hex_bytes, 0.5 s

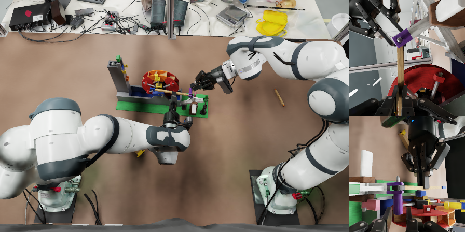R 118 897 613, -82 55 -14, -57 -82 6, 25. L 16 900 566, 9 0 100, -12 99 1, 9. Camera 1092, 2 90 45, 100 -2 0

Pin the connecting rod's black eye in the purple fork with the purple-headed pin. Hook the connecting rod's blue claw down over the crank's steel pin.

7FE80056F7FF8047FAB6F8367E98057ED7EE7F8FFF
